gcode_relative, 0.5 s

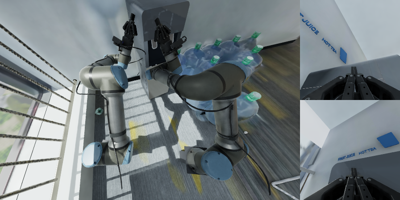R 662 3 854, 42 48 77, 74 -67 0, 0. L 733 152 855, 41 -37 83, -67 -74 0, 0. Camera 53 -8 1061, 48 7 -87, 7 -100 -4

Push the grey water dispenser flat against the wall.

T1 G91 G1 X-3.4 Y-2.4 Z2.0 A0.0 B0.1 C0.0 S0.0
T2 G91 G1 X-0.1 Y-0.9 Z0.2 A0.0 B0.0 C0.0 S0.1
